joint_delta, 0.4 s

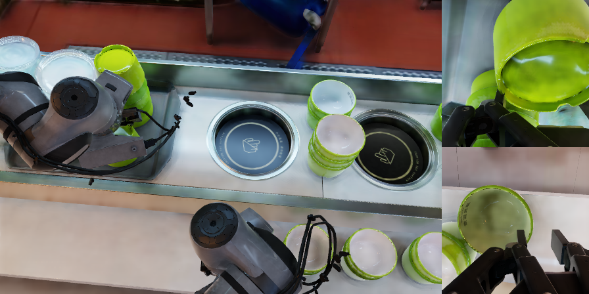R joints 4 -14 56 -156 11 141 46, 213 -53 116, 0 -14 -99, -3 99 -14, 36. L joints 22 -3 -30 -147 39 164 -65, 524 276 182, 41 14 -90, -34 94 0, 82. Camera 57 -27 961, 48 4 -88, 8 -100 0

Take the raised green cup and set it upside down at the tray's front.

R484520512496478518515500 L501502500500501501500461
